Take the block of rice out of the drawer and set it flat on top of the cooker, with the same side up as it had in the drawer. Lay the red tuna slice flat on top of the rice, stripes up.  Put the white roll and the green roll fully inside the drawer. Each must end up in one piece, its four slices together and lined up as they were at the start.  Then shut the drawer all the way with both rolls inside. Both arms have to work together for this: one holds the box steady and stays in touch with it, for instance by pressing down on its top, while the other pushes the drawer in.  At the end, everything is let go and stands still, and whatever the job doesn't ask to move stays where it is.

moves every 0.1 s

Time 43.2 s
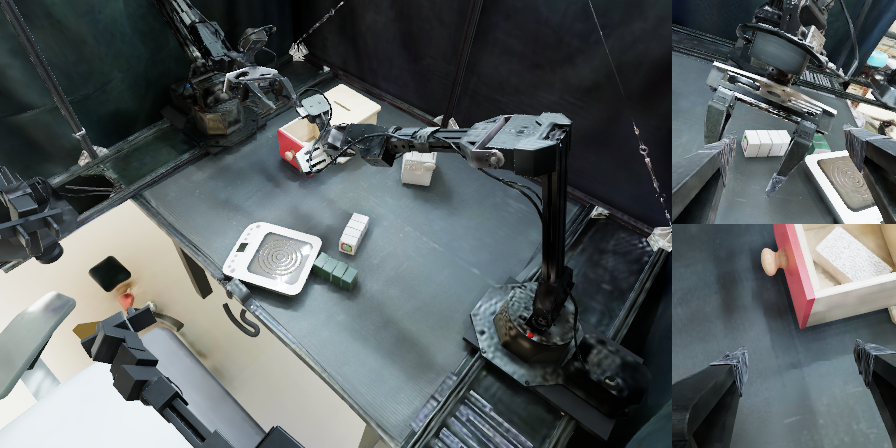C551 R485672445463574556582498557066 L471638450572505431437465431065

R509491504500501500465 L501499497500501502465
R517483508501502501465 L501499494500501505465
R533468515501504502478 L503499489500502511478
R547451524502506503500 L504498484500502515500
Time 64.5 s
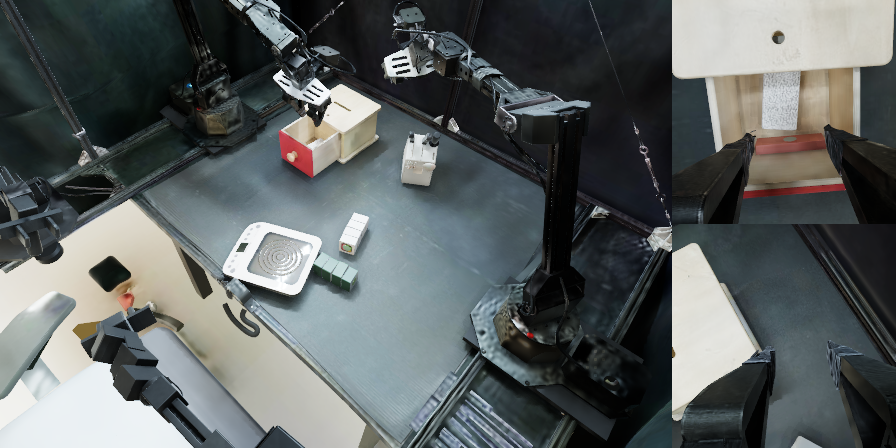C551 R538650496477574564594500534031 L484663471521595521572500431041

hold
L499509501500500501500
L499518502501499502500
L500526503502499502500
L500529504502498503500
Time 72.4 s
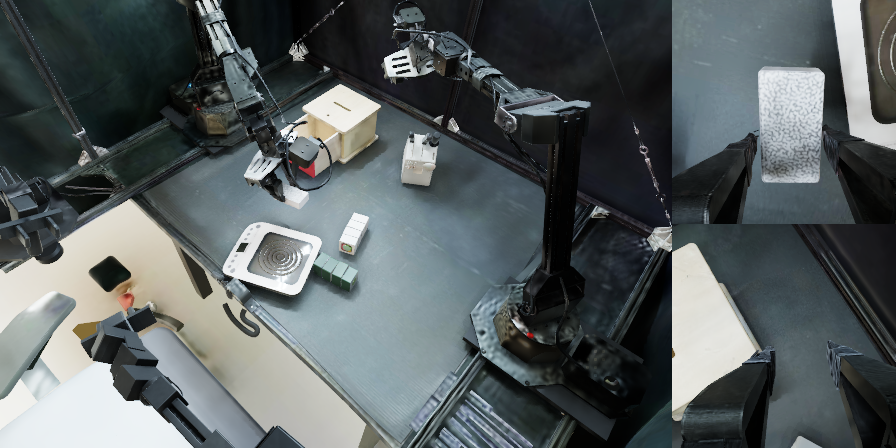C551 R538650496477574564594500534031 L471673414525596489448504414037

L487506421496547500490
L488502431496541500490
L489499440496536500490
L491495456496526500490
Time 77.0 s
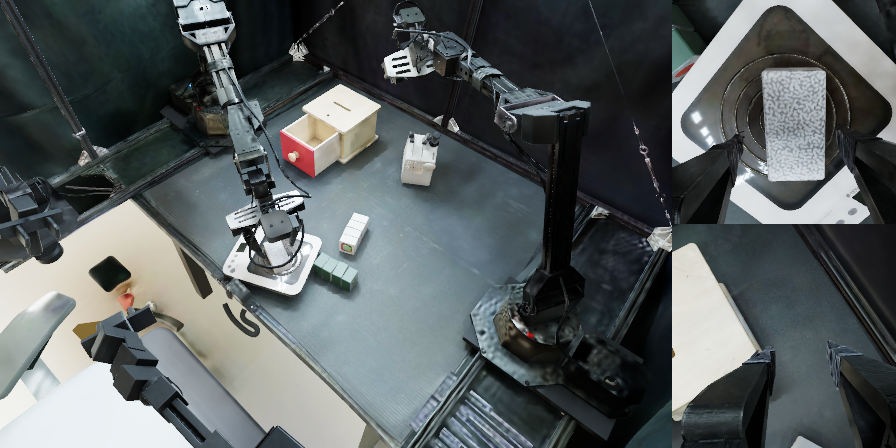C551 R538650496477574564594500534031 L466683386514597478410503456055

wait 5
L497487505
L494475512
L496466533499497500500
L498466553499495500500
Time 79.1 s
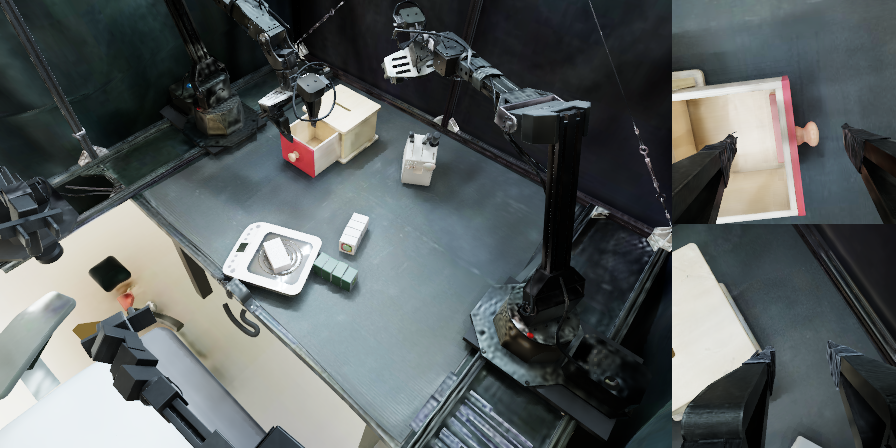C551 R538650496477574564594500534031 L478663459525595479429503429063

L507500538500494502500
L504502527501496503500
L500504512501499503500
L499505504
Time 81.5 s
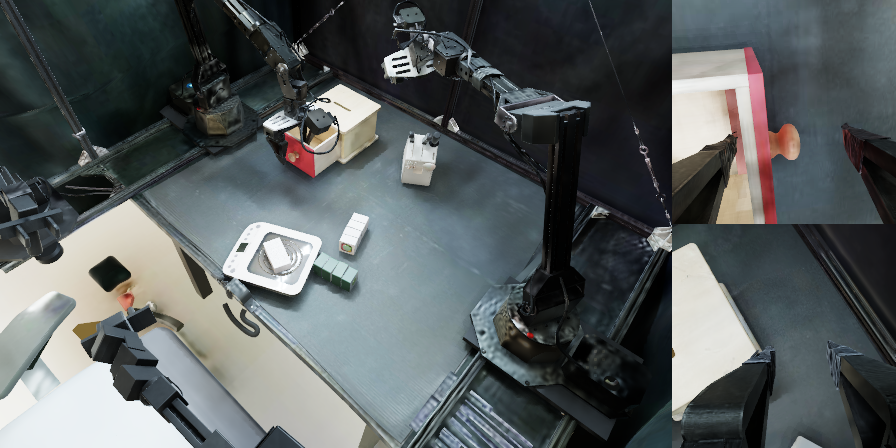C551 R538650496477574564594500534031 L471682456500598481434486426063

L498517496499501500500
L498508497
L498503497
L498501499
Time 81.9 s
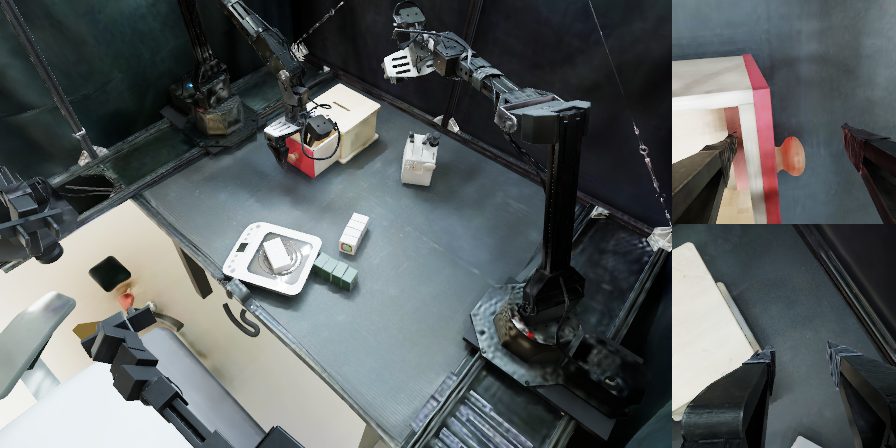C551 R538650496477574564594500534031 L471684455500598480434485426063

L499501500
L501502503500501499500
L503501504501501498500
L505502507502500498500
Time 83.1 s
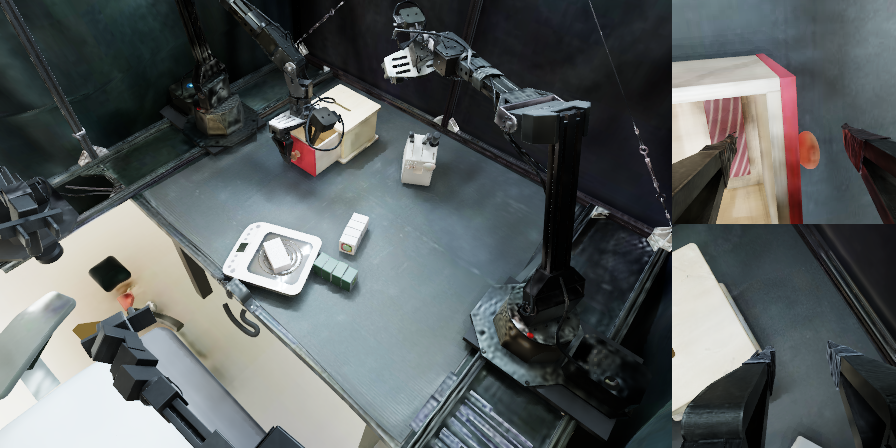C551 R538650496477574564594500534031 L474682458500597475434481427063

L496496497496499502500
L497498498
L498498499
L498499500
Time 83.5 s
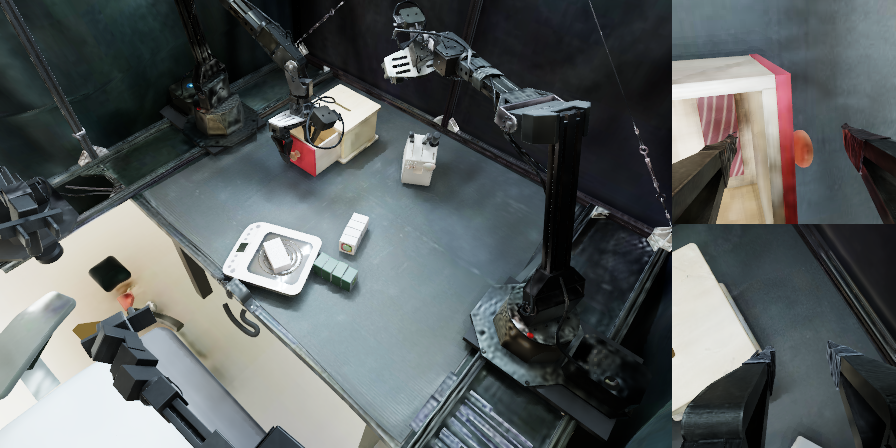C551 R538650496477574564594500534031 L473682458499596473435479427063

L498499500
L498499500
hold
hold
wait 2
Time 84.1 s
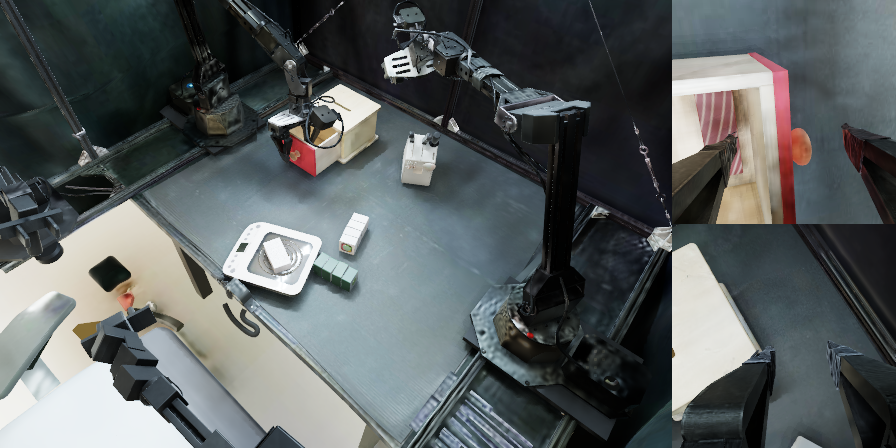C551 R538650496477574564594500534031 L473682458499596472435479427063

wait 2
L498503497504502499500
L496505495509503499500
L493508493514503499500
L495508493516503499500
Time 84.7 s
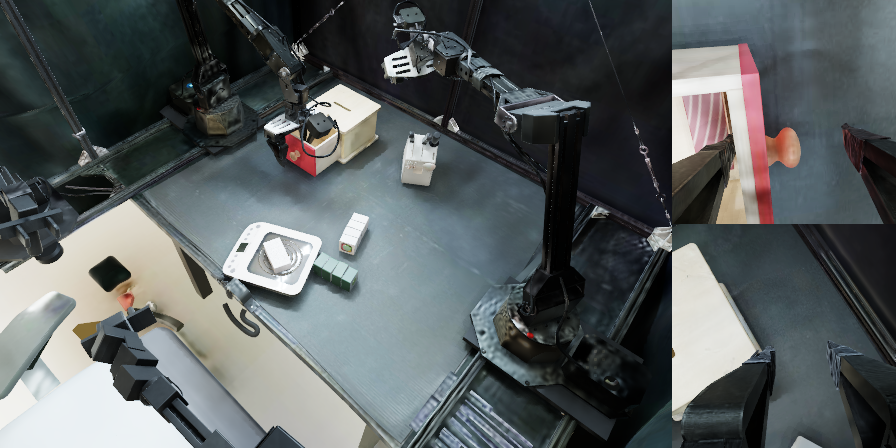C551 R538650496477574564594500534031 L470684457499599483434487426063

L497509493515503499500
L497509493513502499500
L499507493510501499500
L499507494508501500500
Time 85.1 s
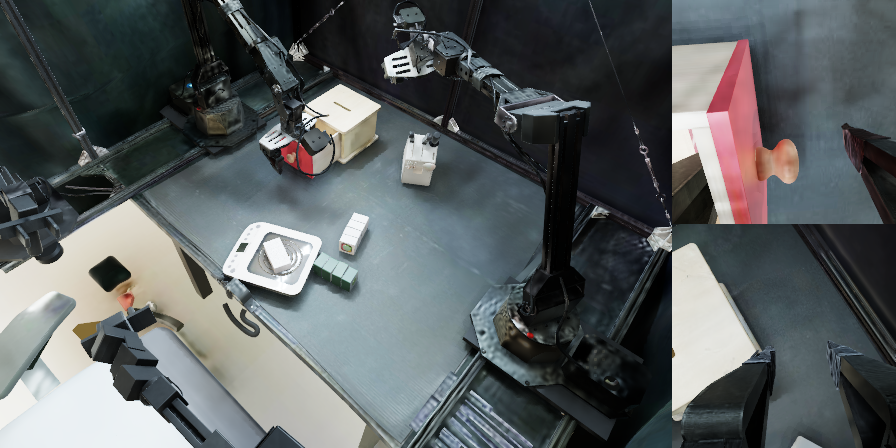C551 R538650496477574564594500534031 L468687456498600499433498426063

L501506496504500500500
L501506496
L501507496
L501507496
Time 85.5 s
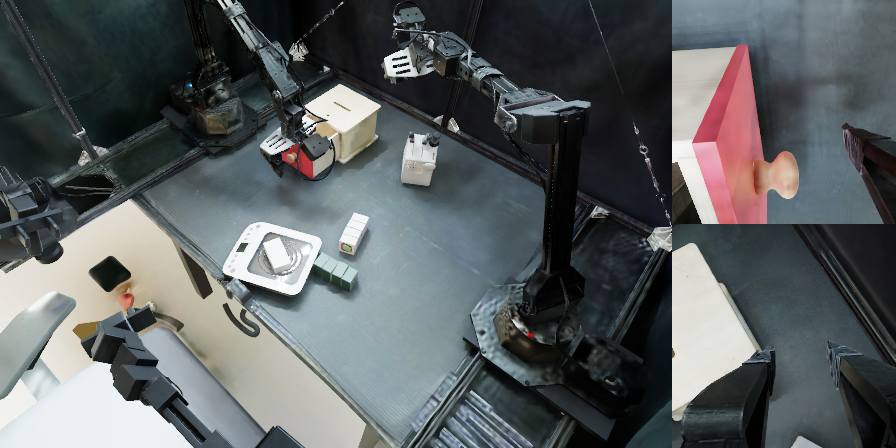C551 R538650496477574564594500534031 L469689455499600501433500426064

L501507497504501496500
L500508498508501494500
L501508501512502491500
L504507503513502489500
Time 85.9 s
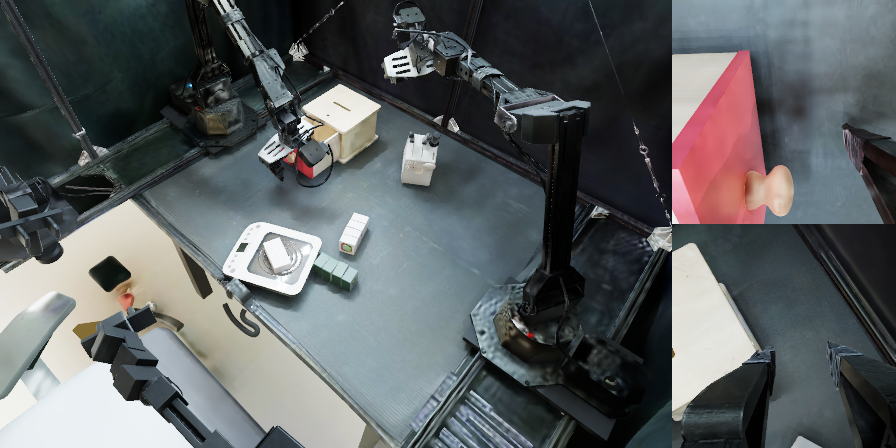C551 R538650496477574564594500534031 L469692455506599510434512426064

L508504507509502491500
L511501510506501494500
L512500511503500497500
L512500513
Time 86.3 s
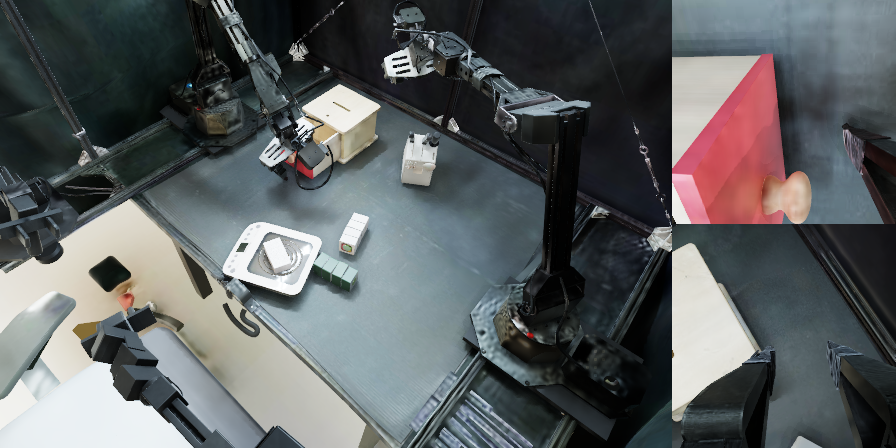C551 R538650496477574564594500534031 L472692458513598516433520428064

L510500511
L508500508
L502488500496500501500
L499477495492499503500
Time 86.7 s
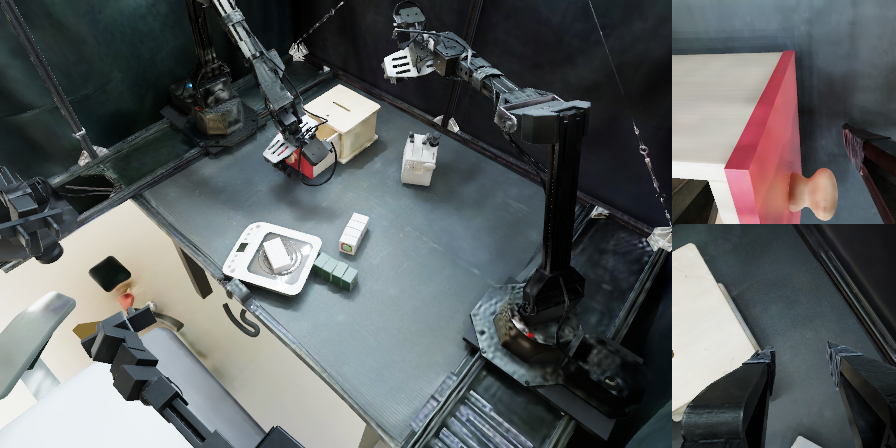C551 R538650496477574564594500534031 L473690459511598514432518428064

L499457493488498503500
L501444492485498502500
L507438500484498499500
L511439508484498497500
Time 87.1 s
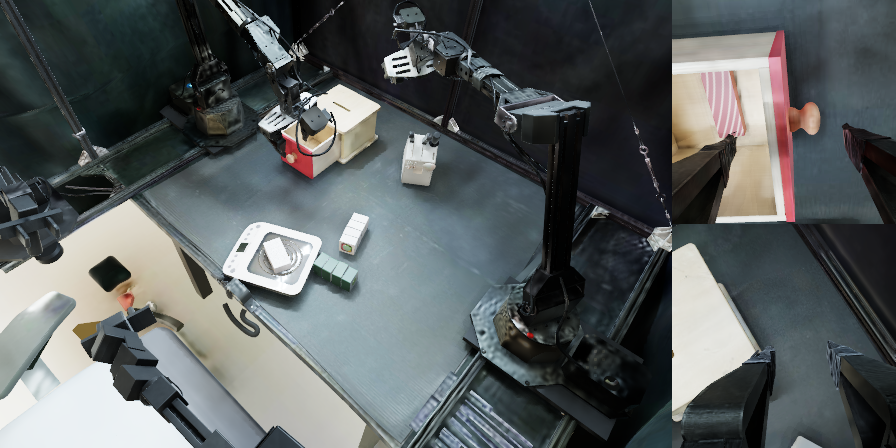C551 R538650496477574564594500534031 L472673459508600498432505427064

L520458521487498495500
L525477529489498494500
L525491525492498494460
L519497519494498495460
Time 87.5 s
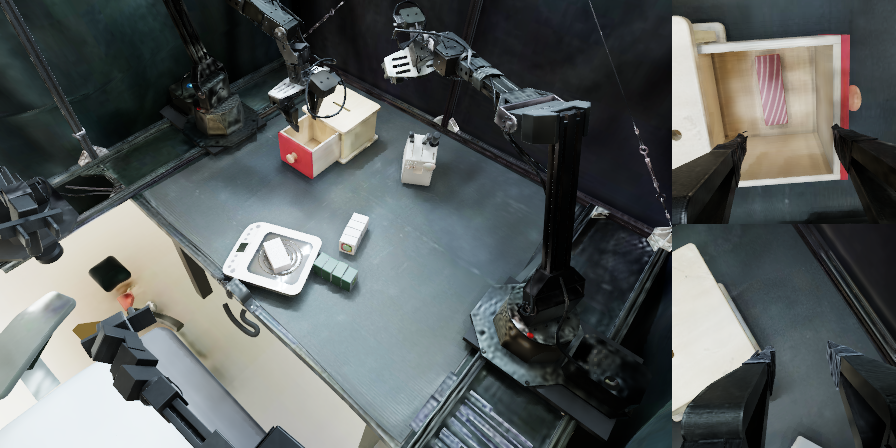C551 R538650496477574564594500534031 L480664468515598487432500426041

L511499508497499497469
L506500502498500499488
L503500500
L503500501
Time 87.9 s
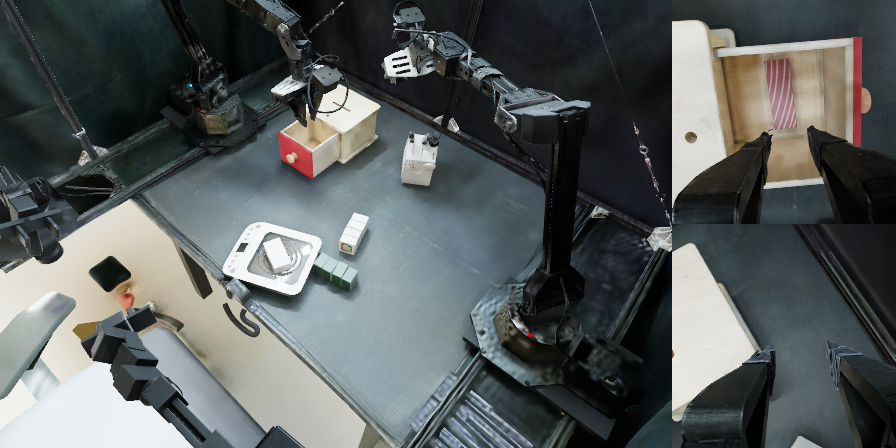C551 R538650496477574564594500534031 L481664469516597484432500427020

L503500501
L503500501
L502500500
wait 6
L502510498504500504500
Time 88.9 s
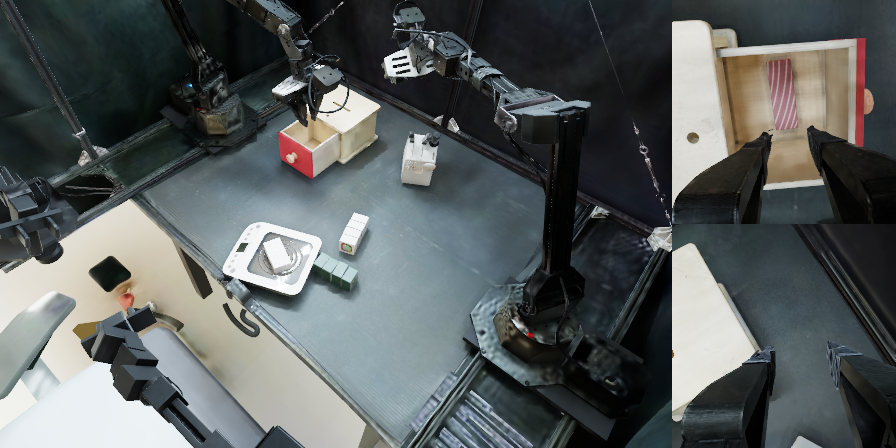C551 R538650496477574564594500534031 L482665469516598485432499426020

L502521497509500508500
L501531496512500511500
L499536495513501511500
L498534498509501507500
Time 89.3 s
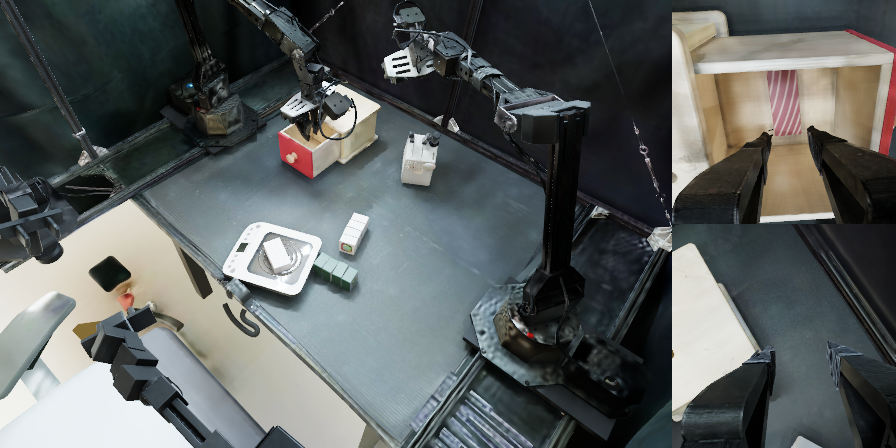C551 R538650496477574564594500534031 L482676469503600498434500425020

L499531500505501503500
L500523500
L498518500
L497514501
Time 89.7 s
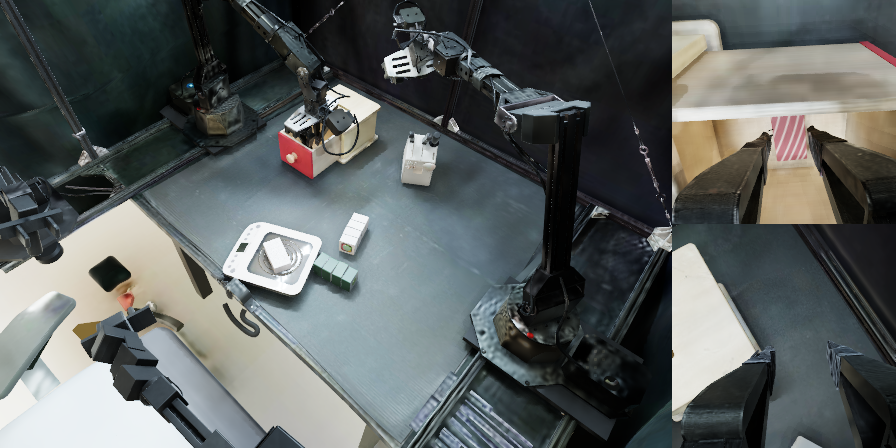C551 R538650496477574564594500534031 L483684468502600500433501425020

L496514501
L496513501500501500507
L495513502500501500507
L496509502500501500505
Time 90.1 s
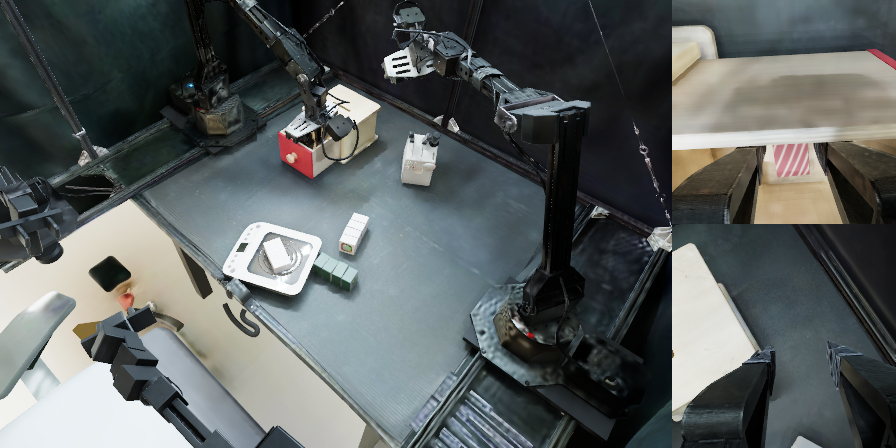C551 R538650496477574564594500534031 L483687468503600499433502425026

L496505501
L497501501
L496501502
L496501502
L496501502
L496501502
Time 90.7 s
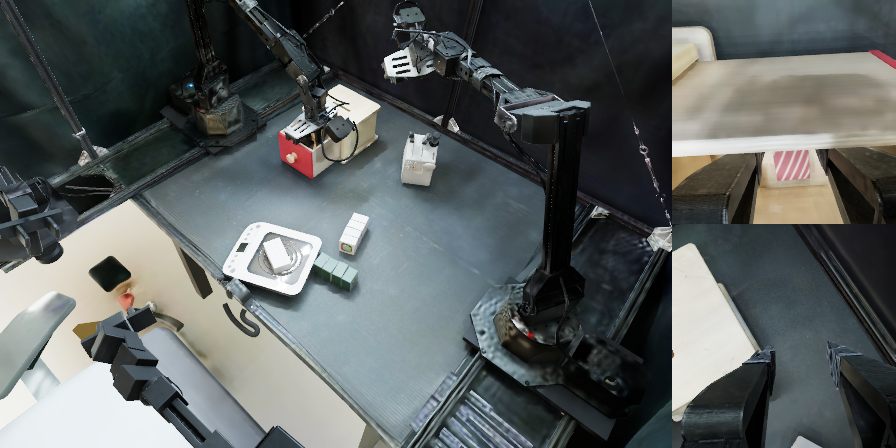C551 R538650496477574564594500534031 L483688468503600499433501426026

L496501501
L498500500
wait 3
L500501500
L501502501501500499500
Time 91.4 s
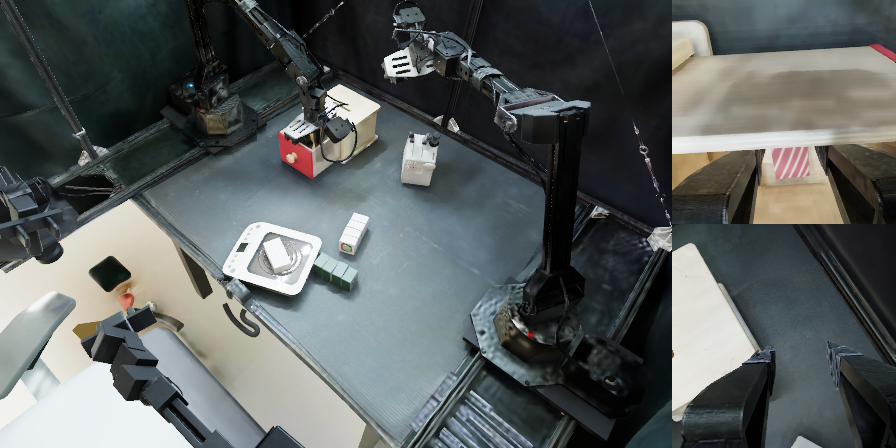C551 R538650496477574564594500534031 L483689469503600500433501426026

L501502501
hold
hold
hold
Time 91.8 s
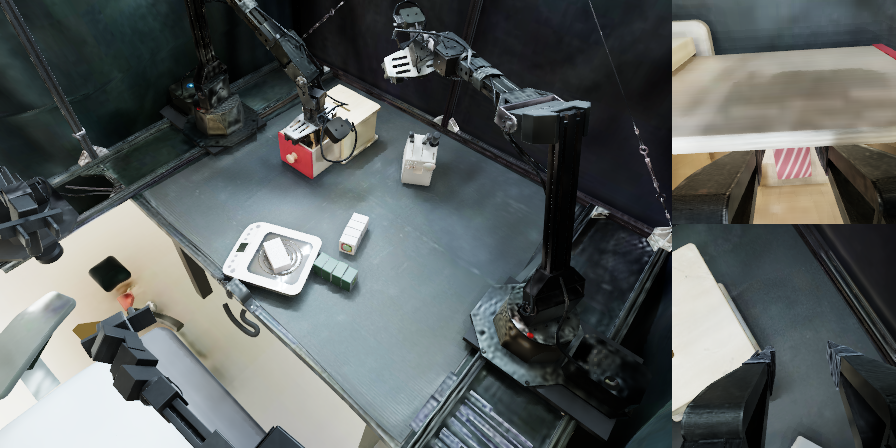C551 R538650496477574564594500534031 L483689469503600500433502426026

hold
hold
L500502500
L500503501
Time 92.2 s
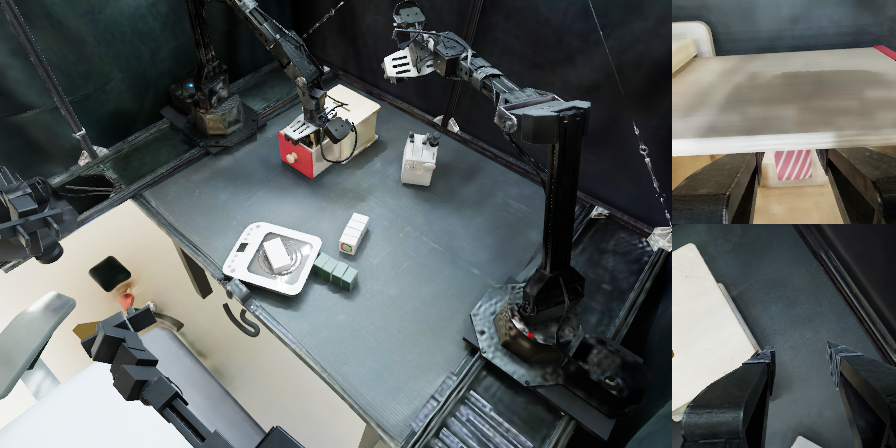C551 R538650496477574564594500534031 L483689469504600500433503426026

L500505501
L500505500
L500505500
L499504500
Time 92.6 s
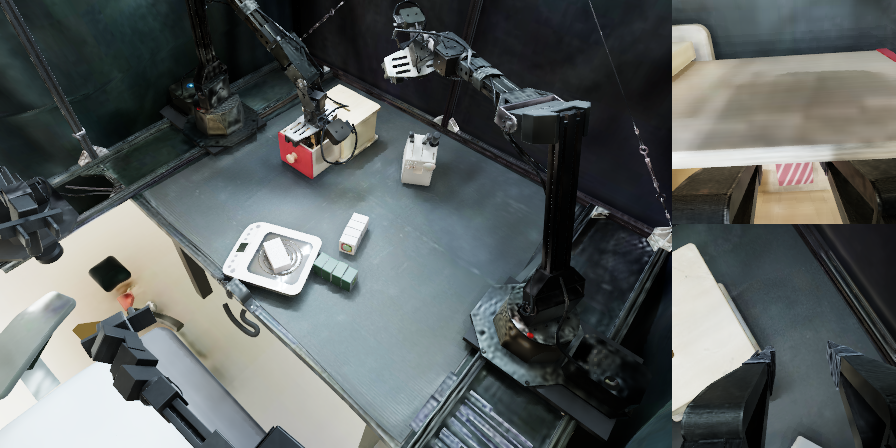C551 R538650496477574564594500534031 L483690469504600500433503426025

L499504500
L499503500
L499503500
L499503500
L499502501
L499502501
L499502500
L499502500
L499502500
L499502501
L499502501
L499502500
L499502500
L499502500
L499502501
L499502500
L499502500
L499502500
L499502501500500501491
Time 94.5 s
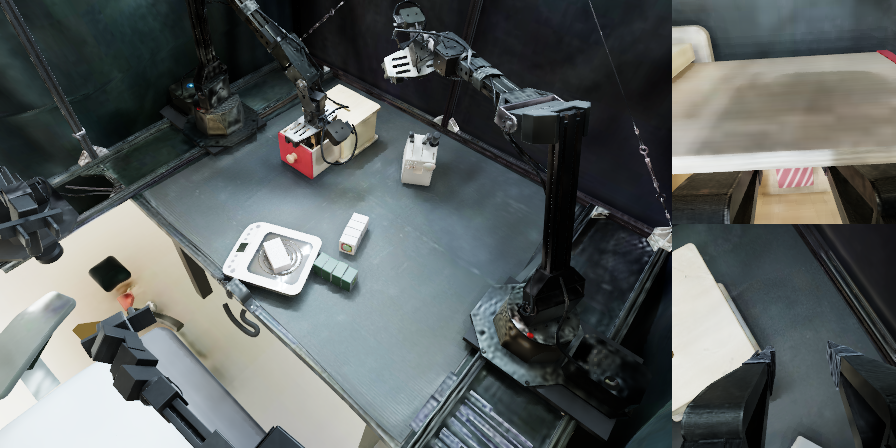C551 R538650496477574564594500534031 L483690469504600500433503426025

L499502500500500501491
L499501500500500501492
L499501500500500501492
L499501501500500501492
L500497500
L500492500500500500490
L500488499
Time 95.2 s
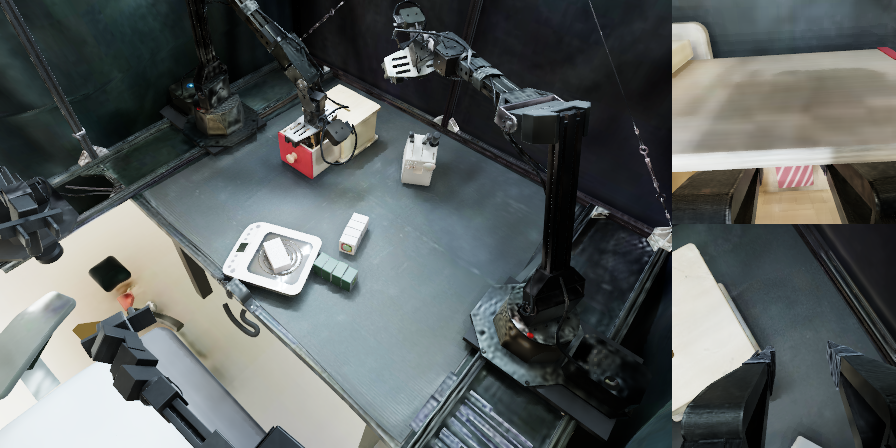C551 R538650496477574564594500534031 L483690469503600501433503426024

L502484498
L504477497
L505472496498500497490
L505473497498500497490
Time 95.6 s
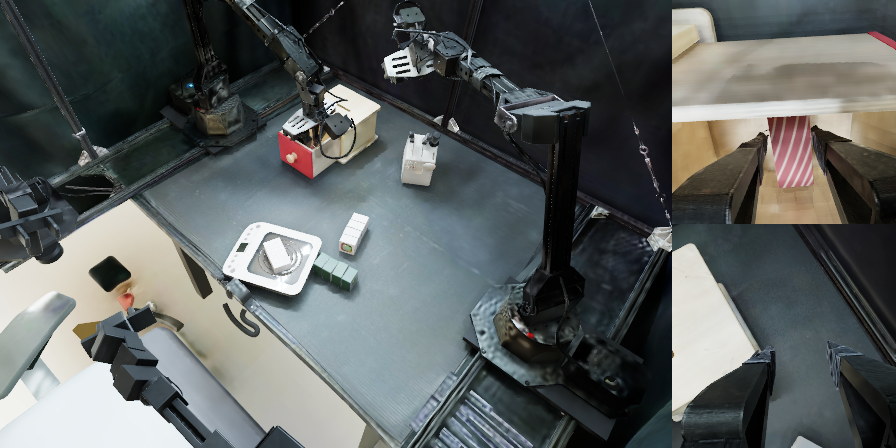C551 R538650496477574564594500534031 L482685470502600501433502426024

L504477497
L504484497
L504489497499500499490
L504492497
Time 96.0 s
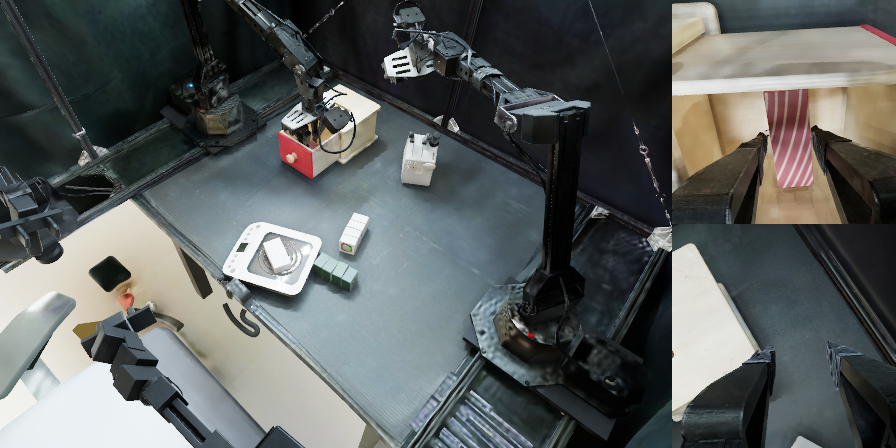C551 R538650496477574564594500534031 L481682470502600501433502426024

L505493497
L505493496
L505493496
L504494498
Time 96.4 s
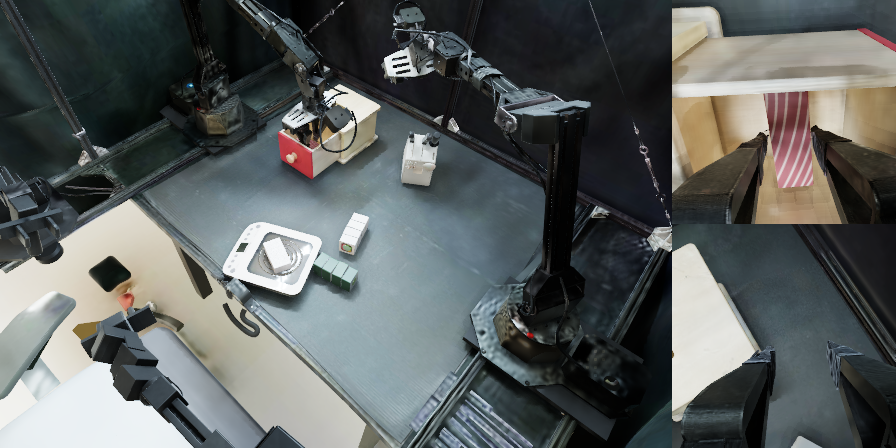C551 R538650496477574564594500534031 L482681469502600501433502426024

L502496498
L502498499
hold
hold
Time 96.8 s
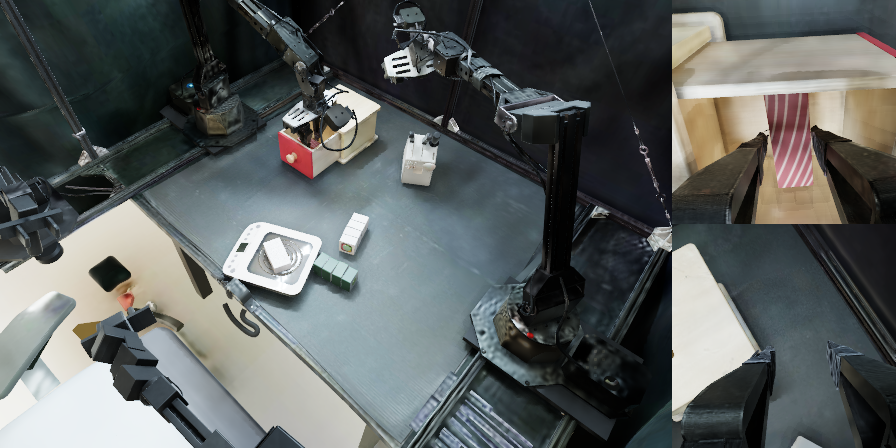C551 R538650496477574564594500534031 L483680469503600500433502426024

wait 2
L501487499499500499490
L503473498499500498490
L501456490499501498490
L499448483499502499490
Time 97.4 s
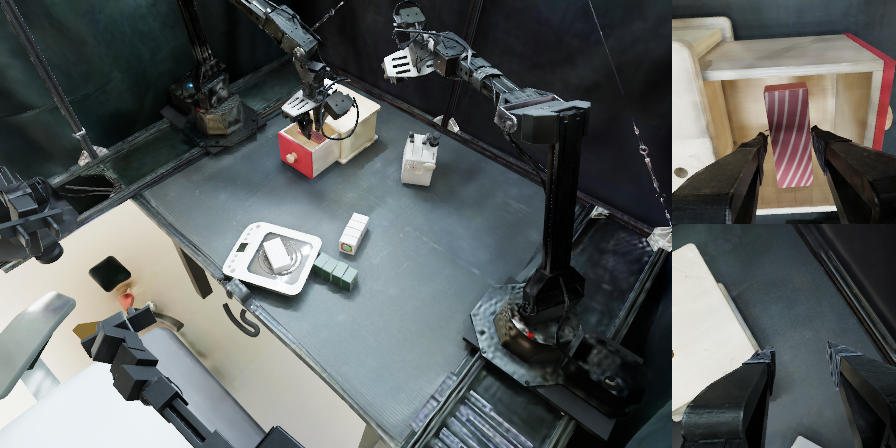C551 R538650496477574564594500534031 L483670467505600499432503426024

L491468459501506501490
L486491439502509502490
L483507424501512502490
L485510421501512501490
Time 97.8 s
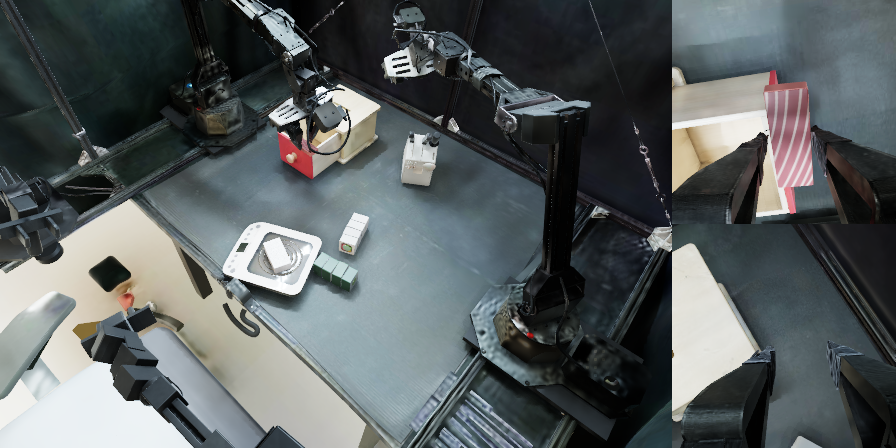C551 R538650496477574564594500534031 L478665446503600499425502434024

L487511421500511501490
L488511421500510501490
L487511421499510500490
L487510420499510500490
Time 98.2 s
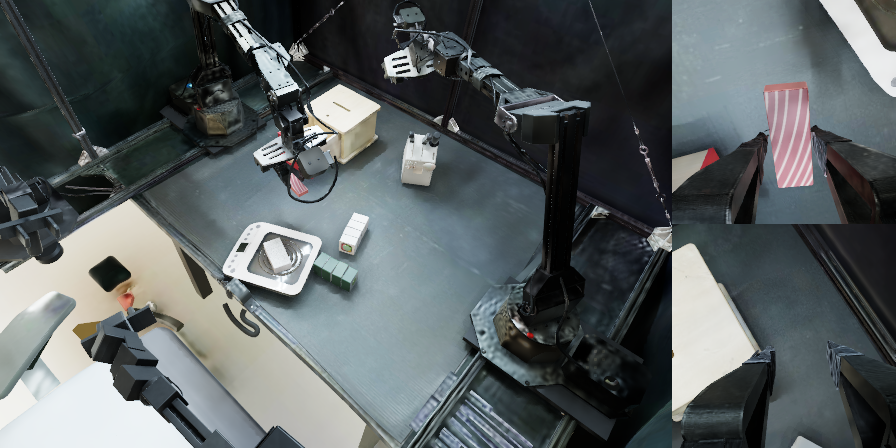C551 R538650496477574564594500534031 L474668417503600498416501445024

L487509421499510500490
L486509422499510500490
L488506433499508500490
L489504443499507500490
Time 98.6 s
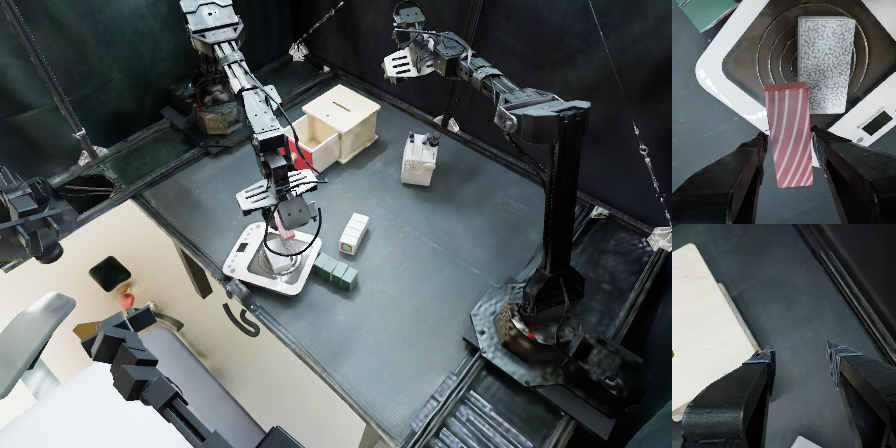C551 R538650496477574564594500534031 L469672392502600497410500456024

L493501461500505500490
L495500475500503501490
L498497488
L500497496
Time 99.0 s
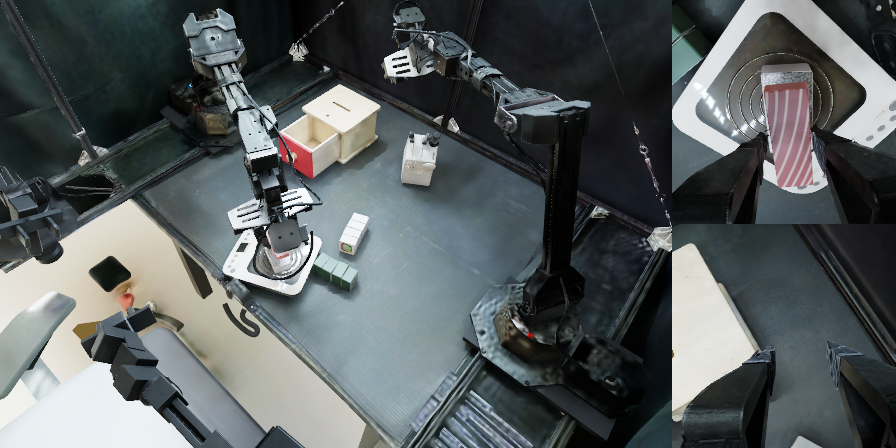C551 R538650496477574564594500534031 L467673383501600498409500459024

L500496499
L500497500
L500497500
L501497499
L501497500
L501497499
L500497500
L500497500
L501497500
L500498500
L500498500
L500498500
L500498500
L499506500500502500490
L498516502501504500490
L497520502501503500490
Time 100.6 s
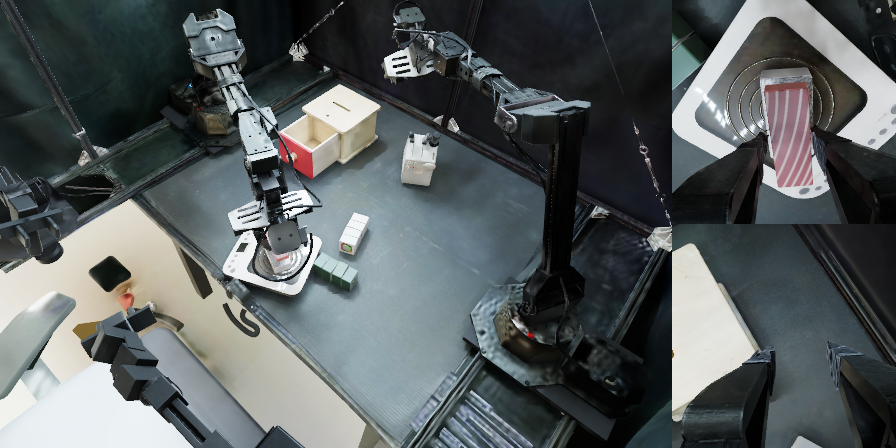C551 R538650496477574564594500534031 L467674383501600497408500461024

L498520502
L498513501
L498511502
L499510503
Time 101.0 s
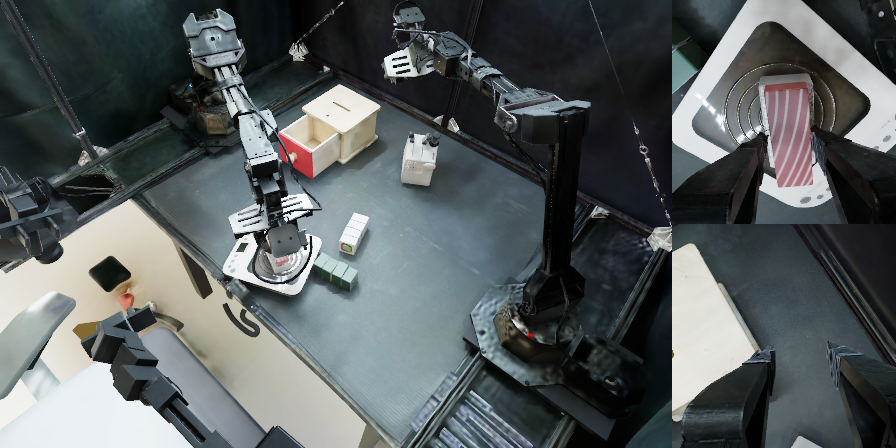C551 R538650496477574564594500534031 L467676383501600496408500461024

L499510503
L499510503502501500516
L499510503502501500516
L498509503502501501511
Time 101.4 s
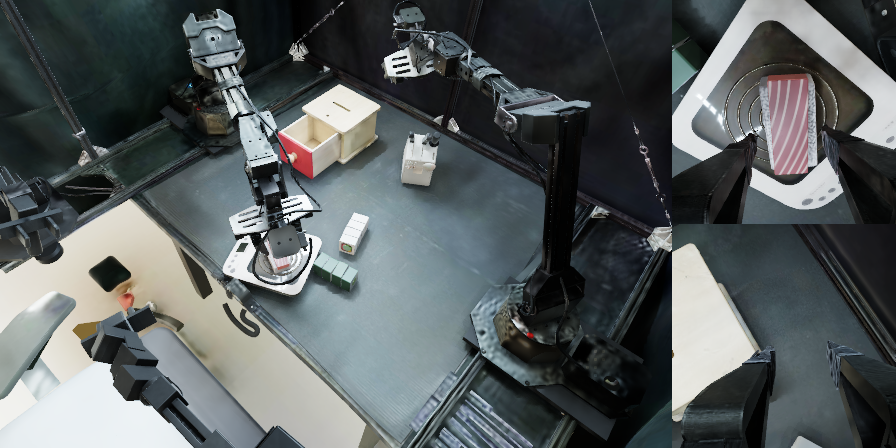C551 R538650496477574564594500534031 L467677383502600496408500462038

L498506502
L499504501
L498502501
hold
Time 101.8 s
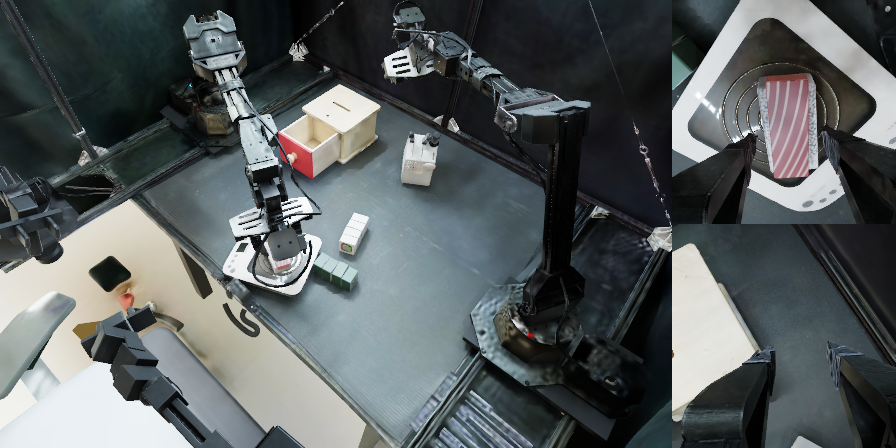C551 R538650496477574564594500534031 L467678383501600497407500462038

hold
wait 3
L499488502
L498477505499500499500
L515472514499508499500
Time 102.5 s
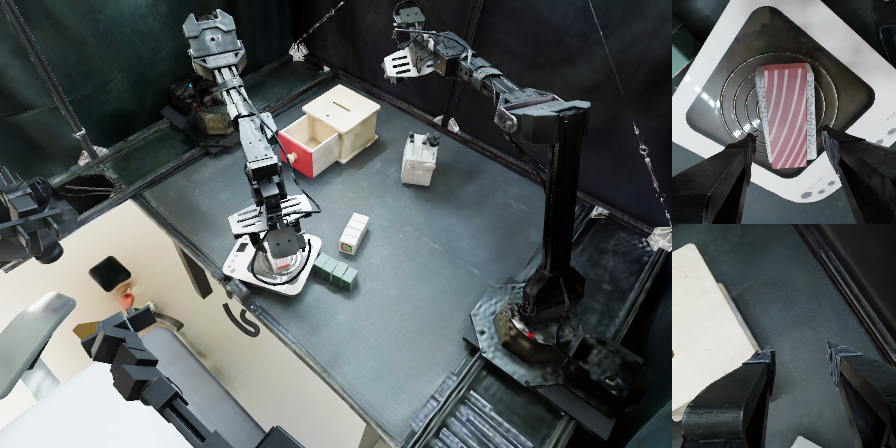C551 R538650496477574564594500534031 L466676385500600499407500464038

L532469521499516500500
L554483529500523500500
L570493531500527501500
L574497529499529500515
